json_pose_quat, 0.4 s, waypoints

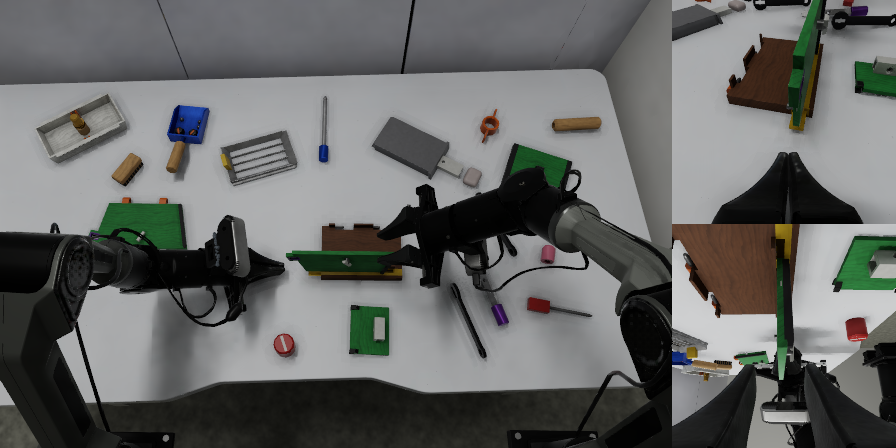R 293 -71 115, 2 71 -70, -100 2 0, 32. L 292 104 27, 14 -85 -51, -98 -18 2, 0. Camera 9 2 853, 40 0 -92, -1 -100 -1
{"right": {"position": [0.293, -0.071, 0.115], "rotation": [0.277, -0.645, 0.660, 0.269], "gripper": 0.032}, "left": {"position": [0.292, 0.104, 0.027], "rotation": [0.324, 0.670, -0.553, 0.374], "gripper": 0.000}}

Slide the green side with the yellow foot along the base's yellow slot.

{"right": {"gripper": 0.033}, "left": {"position": [0.293, 0.088, 0.024], "rotation": [0.323, 0.660, -0.563, 0.378]}}
